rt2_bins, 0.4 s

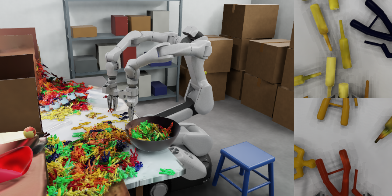R 547 -182 32, 4 0 -100, 58 -81 2, 38. L 465 41 27, 4 -3 -100, -61 -79 0, 7. Camera 975 1743 833, -33 -88 -34, -94 35 0

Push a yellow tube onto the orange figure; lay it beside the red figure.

0 119 131 140 125 104 180 190 125 119 143 115 135 112 254
